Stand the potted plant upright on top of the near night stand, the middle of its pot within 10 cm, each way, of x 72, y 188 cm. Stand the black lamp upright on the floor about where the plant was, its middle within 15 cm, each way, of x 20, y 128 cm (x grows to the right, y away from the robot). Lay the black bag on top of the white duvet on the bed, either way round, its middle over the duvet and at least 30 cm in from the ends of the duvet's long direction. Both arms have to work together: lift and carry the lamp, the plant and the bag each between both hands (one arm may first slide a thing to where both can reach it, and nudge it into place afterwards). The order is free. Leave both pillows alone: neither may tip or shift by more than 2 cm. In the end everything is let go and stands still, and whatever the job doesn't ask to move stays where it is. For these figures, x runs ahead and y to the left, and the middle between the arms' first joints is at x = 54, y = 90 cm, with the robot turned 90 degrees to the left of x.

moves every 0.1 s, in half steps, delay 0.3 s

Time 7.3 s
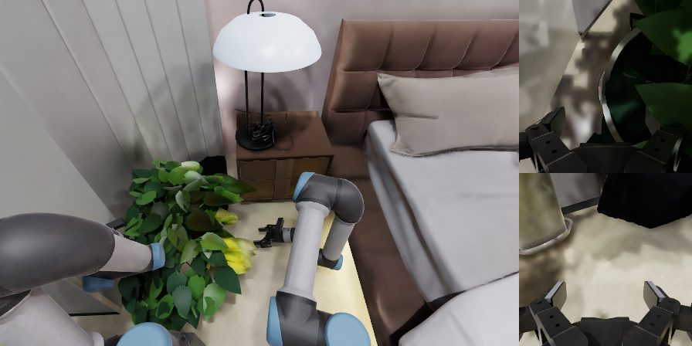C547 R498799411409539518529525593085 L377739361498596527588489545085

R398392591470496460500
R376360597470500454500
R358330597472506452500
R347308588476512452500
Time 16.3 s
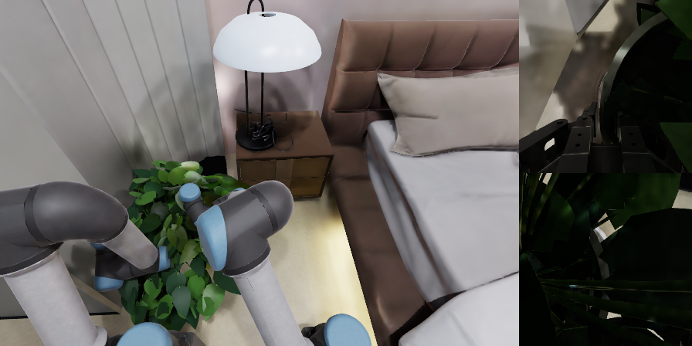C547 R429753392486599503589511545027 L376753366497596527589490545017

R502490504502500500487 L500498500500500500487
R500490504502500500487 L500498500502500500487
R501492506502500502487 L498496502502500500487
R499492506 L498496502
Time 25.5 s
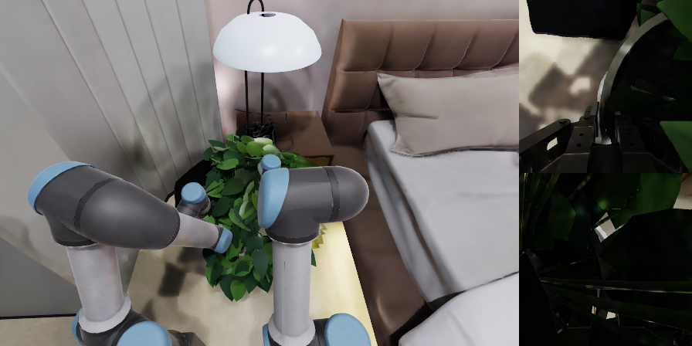C547 R505739418486599505594512531013 L449739401502596527595489530013

R551500510500508500490 L546504520500508500490
R551500512502508500490 L546504520500508500490
R547500510502506500490 L542504518500506500490
R547498510502508500490 L542504518498506500490
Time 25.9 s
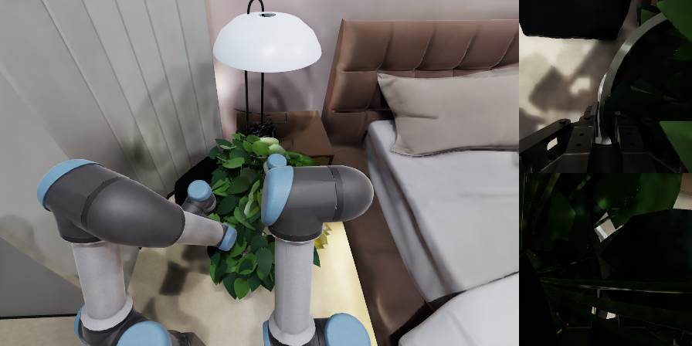C547 R510739419486599505595512528013 L453739404502596527596490528013

R547498508500508500490 L542504518498508502490
R549498508500508500490 L544504520498508502490
R551500508500510500490 L546506520498508502490
R553500507500510500490 L546506520498510502490
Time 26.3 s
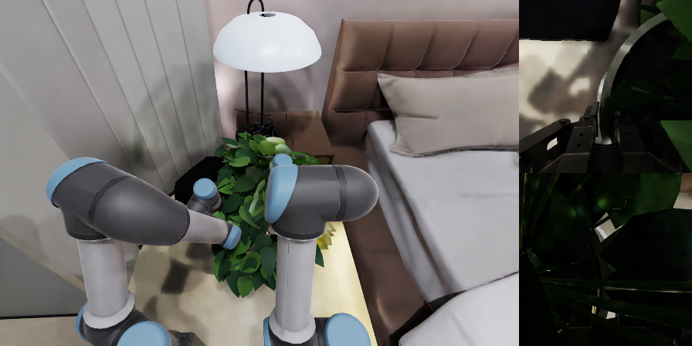C547 R516739420486599506596512526013 L458739406503596528596489525013

R553500505500510500490 L546506520498510500490
R553500505502510500490 L546506520500510500490
R547500506502508500490 L542504518500508500490
R547500506502508500490 L542504518500508502490
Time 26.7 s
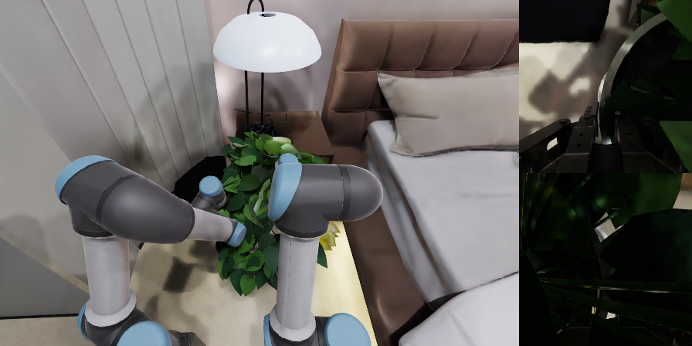C547 R522739420487599506597512522013 L464739409504596527597490521013

R549500506502510500490 L544504518498508502490
R549500504500510500490 L544504518498510502490
R551500504500510500490 L546504520498510502490
R551500504500512500490 L546506520500512500490
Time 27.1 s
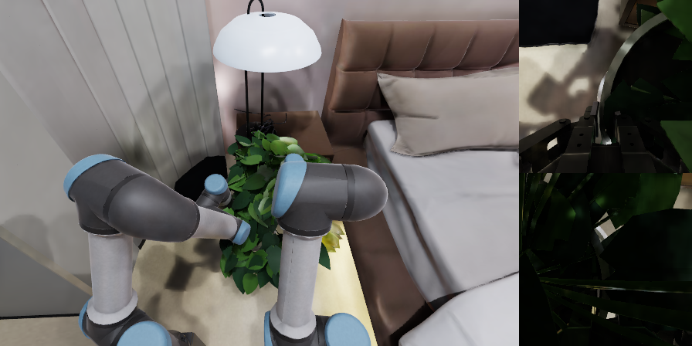C547 R527739421487599507598512519013 L469739411505596527598490518013

R552500503500512500490 L548506520500512500490
R552500501500512500490 L548506520500512500490
R548498502502510498490 L544506518498510500490
R546498502502510498490 L544504518498510502490
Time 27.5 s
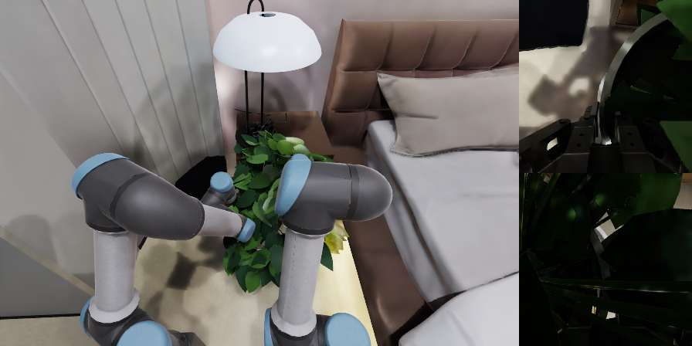C547 R533740421487599507598512515013 L475740413506596527598490514013

R546500502502510498490 L544504518498510502490
R548500502500512500490 L544504518498510502490
R548500500500512500490 L546504518500512502490
R550500500500512500490 L546506518500512500490
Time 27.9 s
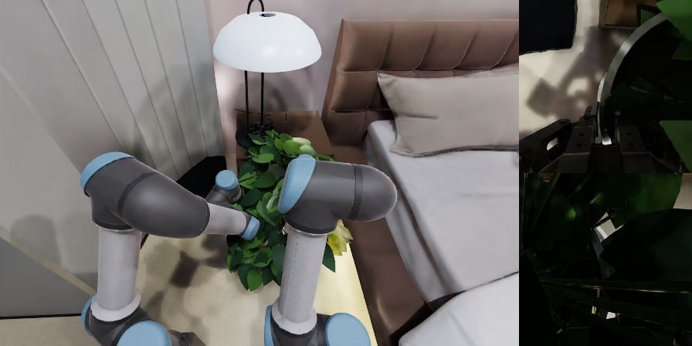C547 R538739421488599508599511511013 L480740416507596526599490510013

R550500500500512500490 L548506520500512500490
R550500500500512500490 L548506520500512500490
R546500500500512500490 L544506518498510500490
R546500500502512500490 L544504518498510502490
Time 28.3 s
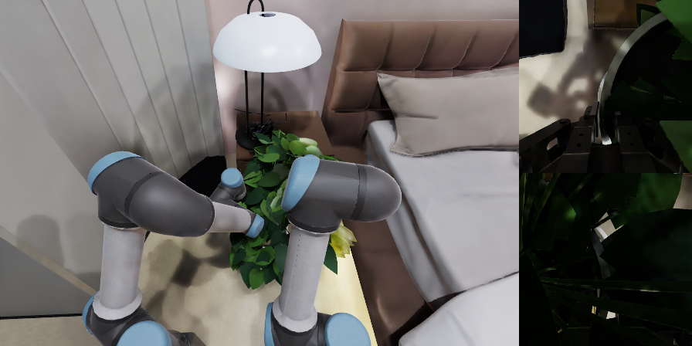C547 R543740420488599508599512507013 L484740418508596526599490506013

R546500500502512500490 L544504518498510502490
R546500500502512500490 L544504518500512502490
R548500500500512500490 L546506518500512502490
R548500500500512500490 L546506518500512500490
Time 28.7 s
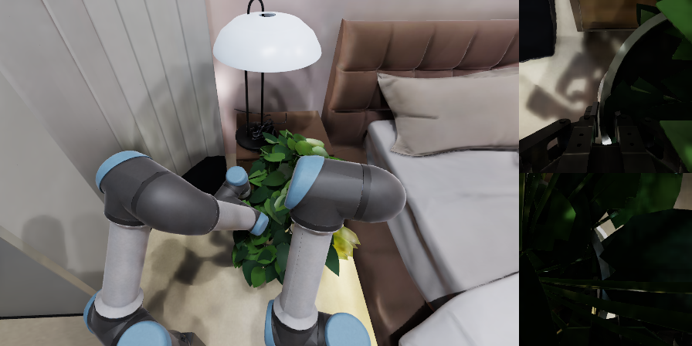C547 R549740420488599509599512502013 L490740420510596526599490501013

R548500500500512500490 L548506518500512500490
R548502498500514500490 L548506518498512500490
R544502498500512500490 L544506516498510500490
R544502498500512498490 L544506518498510502490
